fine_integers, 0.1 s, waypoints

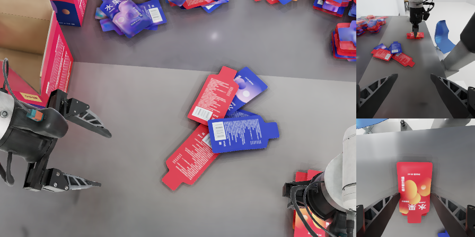R 277 -198 27, 0 0 -100, 7 100 0, 64. L 295 173 145, -5 -70 -71, -100 7 0, 76. Camera 98 28 787, 39 3 -92, 9 -100 0
27690,-19835,2686,-1099,-31358,21,6436,29475,17254,14548,16885,-18144,6993,7639

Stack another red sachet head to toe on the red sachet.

27499,-19935,1859,-1169,-31385,47,6006,29460,17232,14542,16897,-18151,6989,7706
